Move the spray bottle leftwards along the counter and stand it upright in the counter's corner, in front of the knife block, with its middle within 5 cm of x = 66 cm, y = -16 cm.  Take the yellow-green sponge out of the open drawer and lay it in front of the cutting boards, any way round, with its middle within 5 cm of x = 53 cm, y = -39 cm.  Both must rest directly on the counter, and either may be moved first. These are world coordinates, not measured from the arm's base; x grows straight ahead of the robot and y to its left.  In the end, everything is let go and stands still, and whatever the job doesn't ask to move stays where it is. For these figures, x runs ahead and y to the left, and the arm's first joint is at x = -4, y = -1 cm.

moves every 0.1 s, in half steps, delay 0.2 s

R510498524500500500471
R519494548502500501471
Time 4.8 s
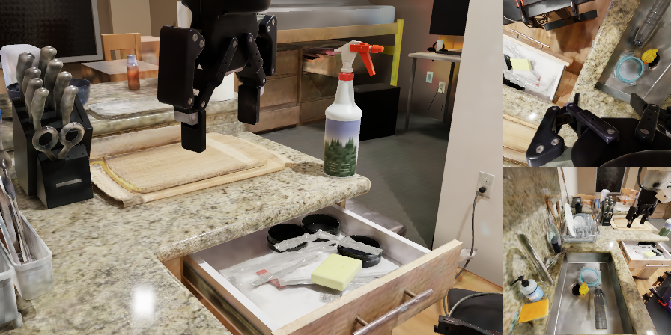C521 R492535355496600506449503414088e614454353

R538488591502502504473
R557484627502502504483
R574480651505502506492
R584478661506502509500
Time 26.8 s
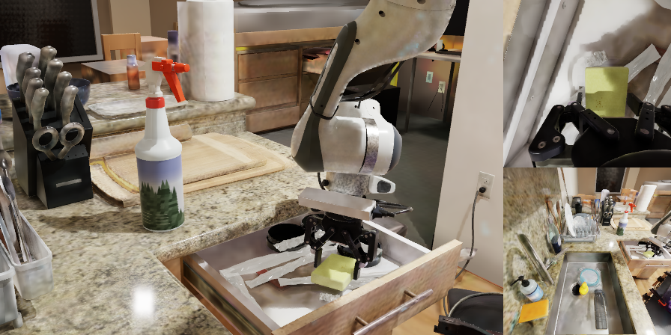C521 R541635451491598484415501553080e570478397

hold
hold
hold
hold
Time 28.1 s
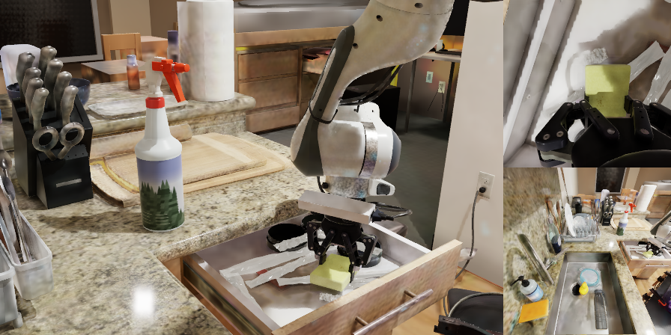C521 R541636452491599485415501552059e570478398

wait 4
R501482496
R498464496
R495426494
R490392493
R488356496
R483332500
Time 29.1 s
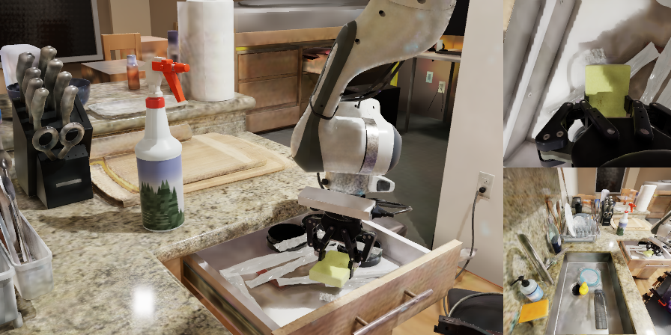C521 R540633453491599486414499552059e572476396

R485328511
R486332520496504499490
R491362523497504498490
R491388526495504497490
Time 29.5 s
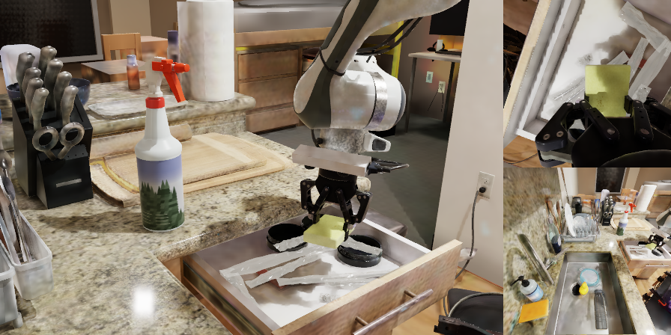C521 R537611456490599487414498551059e580467388

R496432519496504495490
R500464510497504493490
R504486505499504492490
R506494502497504490490
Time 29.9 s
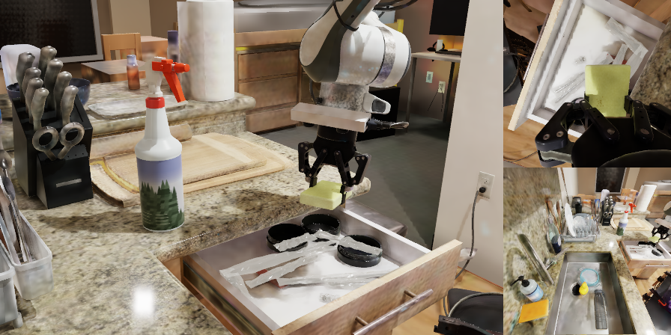C521 R535596459488598486414496551059e588462384

R504494501497504490490
R505494503499504492490
R502494504499504494490
R499496504
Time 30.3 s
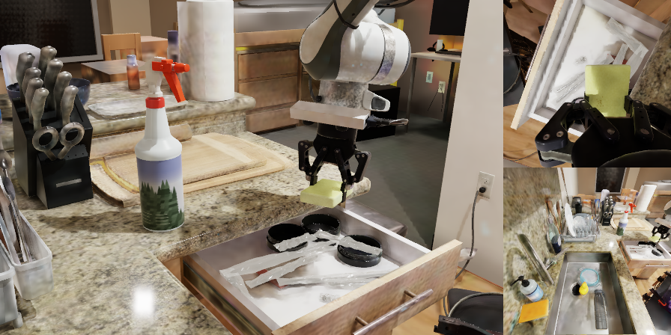C521 R535595459489598485414498551059e588462384

R500498503
hold
hold
hold
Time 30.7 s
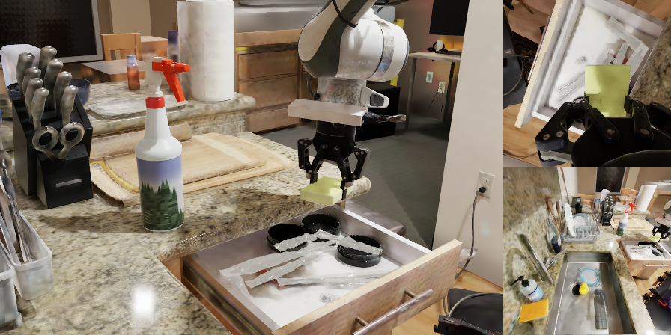C521 R535594459491598485415500553059e588462383

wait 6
R483500520
R469498539
R444498571
R424500596
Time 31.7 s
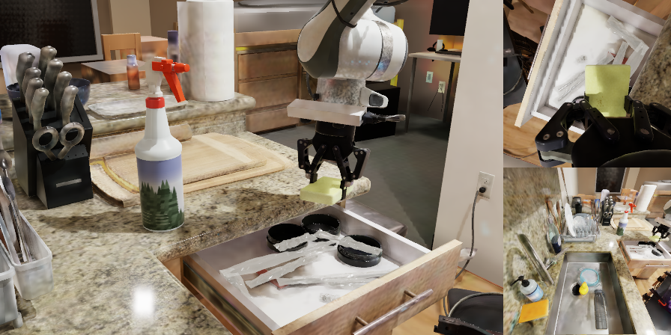C521 R535594460491599486415500553059e587462384

R408506618
R397512633
R396530632
R399544627
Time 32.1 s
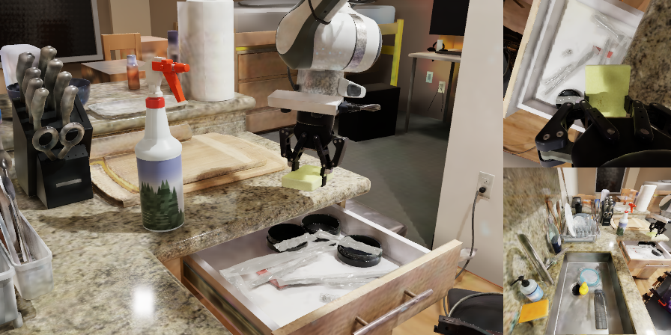C521 R525592473492599487415500552059e579468389

R422562594
R445572564
R466566534495502504490
R478552516495502504490
